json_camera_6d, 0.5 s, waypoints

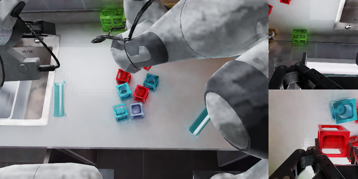R 36 -108 919, 7 36 93, -57 78 -26, 45. L -243 -135 623, 7 -13 99, -100 4 8, 88. Camera 912, -7 -38 -92
{"right": {"position": [0.036, -0.108, 0.919], "rotation": [0.822, 0.510, -0.255, -0.566, 0.783, -0.257], "gripper": 0.045}, "left": {"position": [-0.243, -0.135, 0.623], "rotation": [0.045, 0.991, 0.128, -0.996, 0.035, 0.078], "gripper": 0.088}}

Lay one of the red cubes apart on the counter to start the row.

{"right": {"position": [0.110, -0.142, 0.932], "rotation": [0.290, 0.880, -0.377, -0.955, 0.292, -0.052], "gripper": 0.005}, "left": {"position": [-0.243, -0.135, 0.623], "rotation": [0.045, 0.991, 0.128, -0.996, 0.035, 0.078], "gripper": 0.088}}
